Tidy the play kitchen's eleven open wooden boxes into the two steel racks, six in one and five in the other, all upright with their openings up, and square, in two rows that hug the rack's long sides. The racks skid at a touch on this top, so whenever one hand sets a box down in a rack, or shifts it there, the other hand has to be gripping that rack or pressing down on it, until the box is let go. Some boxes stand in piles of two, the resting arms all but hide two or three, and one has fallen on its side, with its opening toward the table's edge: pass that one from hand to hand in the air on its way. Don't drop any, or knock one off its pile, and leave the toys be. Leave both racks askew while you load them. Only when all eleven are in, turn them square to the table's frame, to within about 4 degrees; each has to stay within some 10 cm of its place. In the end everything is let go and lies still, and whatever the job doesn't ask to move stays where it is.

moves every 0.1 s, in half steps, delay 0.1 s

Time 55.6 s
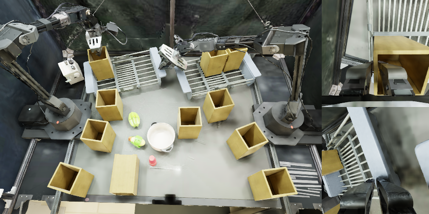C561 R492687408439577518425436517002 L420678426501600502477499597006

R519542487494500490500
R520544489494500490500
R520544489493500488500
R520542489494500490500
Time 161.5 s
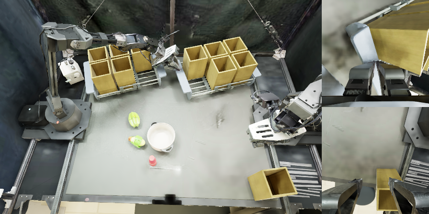C561 R575659292500600500401499488044 L517686405572569492431572510000

R527530353500502500500 L482538493498502508505
R519544391 L482538495498502510505
R513558431 L480540495498502510505
R505540468 L482540493498502510505
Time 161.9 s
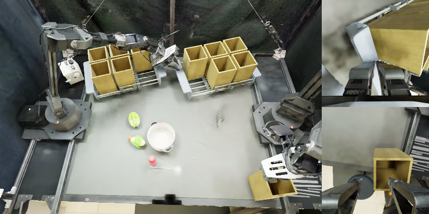C561 R579666272499600499401499489044 L517686405572569492431572510000

R503522488 L482538495498502510505
R504510496 L482538495498502508505
R506508498 L482538495498502508506
R506508500 L482538495498502508506
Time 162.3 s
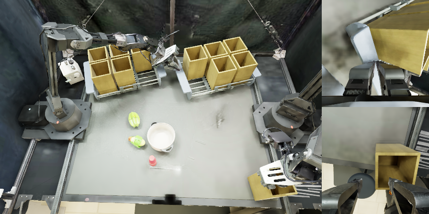C561 R578668271499600498401499489044 L517686405572569492431572510000

R504506500 L482538495498502510505
R502504500 L480540495498502510505
L480540495498502510505
L480540495498502510505
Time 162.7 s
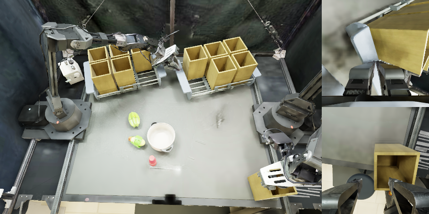C561 R579669271499600499401499489044 L517686405572569493431572510000

L480540495500502510505
L482540495498502508506
R500522500 L482538493498502508506
R500546498 L482540493498502510505
R500562498500500500489 L480540495498502510505
R500564498500500500489 L482538493498504510505
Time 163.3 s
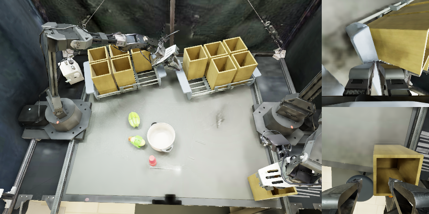C561 R579677271500600500401500489037 L517686405572569493431572510000

R500558500500500500485 L482536495498502508505
R500554500500500500491 L482540495498502508505
R500532500500500502495 L482540495498502508506
R500514498 L482538493498502510506
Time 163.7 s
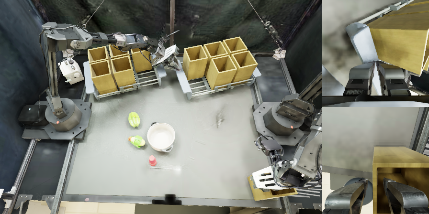C561 R579684271499600500401499489025 L517686405572569492432572511000

L480540495498502510505
L482538493498502510505
R498500500500500500476 L482538495498502508505
R500500498498500500476 L482538495498502508505
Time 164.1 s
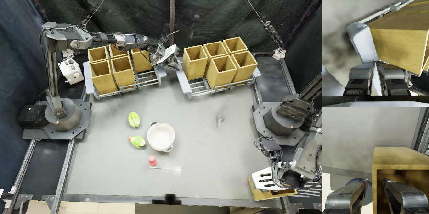C561 R579685270499600500401499489011 L517686405572569493431572510000

R500500500498500500489 L482538495500502508506
R500500500500500498495 L480540495498502510506
R500500500500500500495 L482540493498502510505
R500500500500500500495 L482538495498502510505
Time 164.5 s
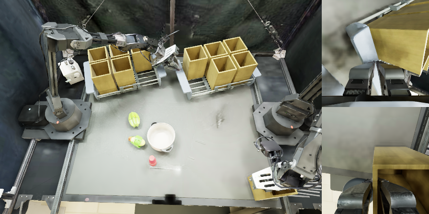C561 R579685270499600500401499489006 L517686405572569493432572510000

R498466508 L482538493498504510506
R501434514 L482538495498504508505
R497386522 L482538495498502508505
R491358526 L482538495498502508505
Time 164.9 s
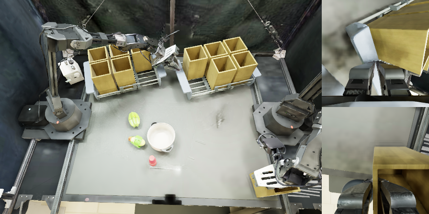C561 R580677273500600502401501489006 L517686405572569492432572511000

R480346543 L482540495498502510505
R475348555 L482538493498502510506
R461360576494500502495 L482538495498502510506
R454374590 L482540495498502510505
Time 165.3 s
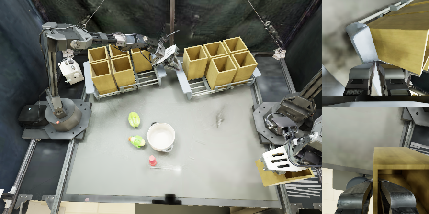C561 R576651285500600502401500487006 L517686405572569493431572510000

R443392607496500502495 L482540495498502508505
R439406615 L482540495498502510505
R436418623496500502495 L482538493498502508505
R434426625496498504495 L482540495498502510506
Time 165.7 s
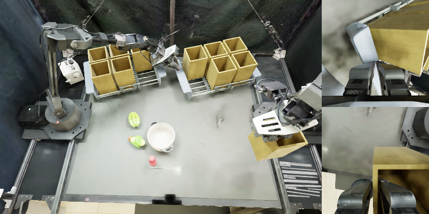C561 R567638302501600501401501485006 L517686405572569493431572510000

R434434631 L482538495498502508506
R432444631498500504495 L482540493498502508505
R430458633 L482538495500502510505
R428468637498498502495 L482540493498502510505
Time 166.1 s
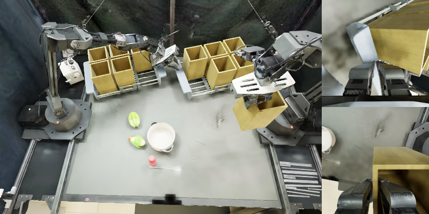C561 R554629328501600500402501482006 L517686405572569493431572511000

R428482639 L482538495498502510505
R429490641500500504495 L482538495498502508505
R429502641500500504495 L482540495498504510506
R430510639500498504495 L482538495498502508506
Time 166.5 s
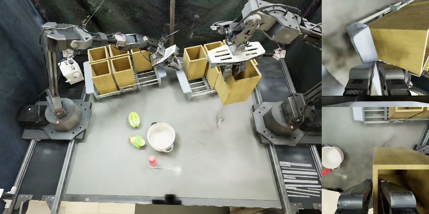C561 R542630352502600500402502480006 L517686405572569493431572511000

R432522637 L482538495498502508505
R434530637502498506495 L482540495498502510505
R446556625502498506495 L482538495498502508505
R455578614502498506495 L482538495498502508505
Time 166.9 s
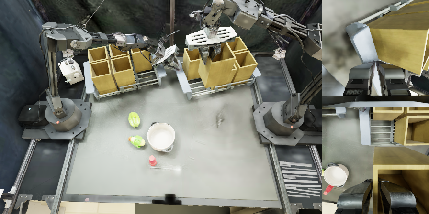C561 R533638371502600500402502478006 L517686405572569493431572511000

R472598589502500508495 L482538495498502508505
R489616567 L482538495498502510506
R500600544 L482538495498502510506
R505580530 L482540495498502510505
